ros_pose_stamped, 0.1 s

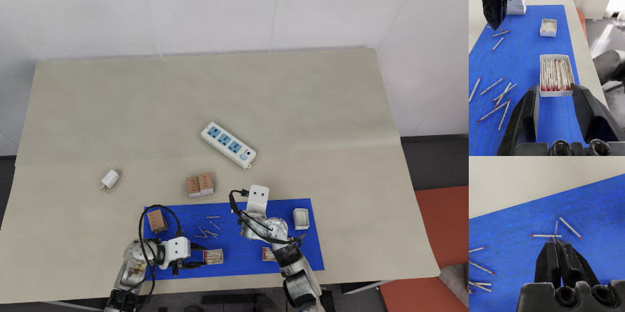R 351 -41 41, 40 -8 -91, -18 -98 0, 2. L 242 90 55, 5 -88 -48, -100 -6 1, 31. Camera 60 19 1020, 44 -1 -90, 0 -100 1
right_pose: {position: {x: 0.3507, y: -0.0410, z: 0.0409}, orientation: {x: 0.974, y: -0.091, z: 0.207, w: 0.020}}
right_gripper: {position: 0.0016}
left_pose: {position: {x: 0.2418, y: 0.0905, z: 0.0545}, orientation: {x: 0.628, y: -0.586, z: 0.371, w: 0.353}}
left_gripper: {position: 0.0315}

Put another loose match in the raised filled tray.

right_pose: {position: {x: 0.3440, y: -0.0323, z: 0.0525}, orientation: {x: 0.976, y: 0.010, z: 0.218, w: -0.011}}
right_gripper: {position: 0.0000}
left_pose: {position: {x: 0.2418, y: 0.0905, z: 0.0544}, orientation: {x: 0.628, y: -0.586, z: 0.371, w: 0.353}}
left_gripper: {position: 0.0301}
